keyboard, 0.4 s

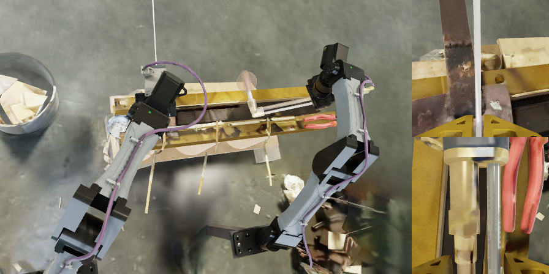R 676 862 361, 45 89 3, 27 -11 -96, 28. L 147 870 308, 19 82 53, 96 -26 5, 2. Camera 973, 31 93 22, 95 -32 0

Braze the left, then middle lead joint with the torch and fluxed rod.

R> d6 w2 i1 e2 j1 x28 L> a24 f7 s1 k2 e13 j8 x2
